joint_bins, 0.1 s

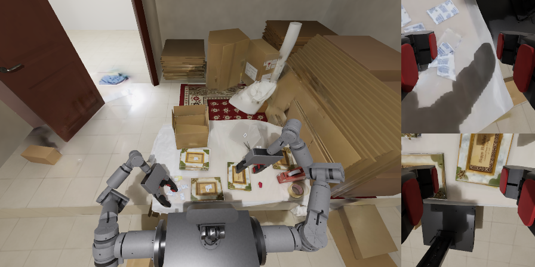R joints 1 56 47 -88 88 125 52, 416 -297 259, 13 16 -98, 2 -99 -15, 106. L joints -131 -66 131 -97 -76 104 54, 326 229 31, -29 -41 -87, -92 38 12, 106. Camera -81 49 1256, 64 -4 -77, -4 -100 2

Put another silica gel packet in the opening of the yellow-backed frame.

128 128 128 128 128 128 128 255 128 129 127 129 127 128 130 255
